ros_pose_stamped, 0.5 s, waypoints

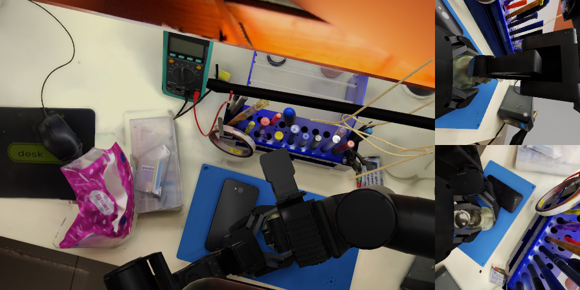R 212 -62 71, 0 0 -100, 54 -84 0, 44. L 215 -67 28, 62 -72 -31, -76 -65 0, 77. Camera 183 57 1051, 15 4 -99, 25 -97 0
right_pose: {position: {x: 0.2124, y: -0.0624, z: 0.0714}, orientation: {x: -0.960, y: -0.279, z: 0.000, w: 0.001}}
right_gripper: {position: 0.0438}
left_pose: {position: {x: 0.2146, y: -0.0675, z: 0.0277}, orientation: {x: 0.735, y: -0.339, z: 0.533, w: 0.247}}
left_gripper: {position: 0.0771}

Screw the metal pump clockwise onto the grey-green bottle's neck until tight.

right_pose: {position: {x: 0.2120, y: -0.0627, z: 0.0709}, orientation: {x: -0.980, y: 0.197, z: -0.001, w: 0.001}}
right_gripper: {position: 0.0326}
left_pose: {position: {x: 0.2164, y: -0.0667, z: 0.0278}, orientation: {x: 0.735, y: -0.339, z: 0.533, w: 0.247}}
left_gripper: {position: 0.0365}
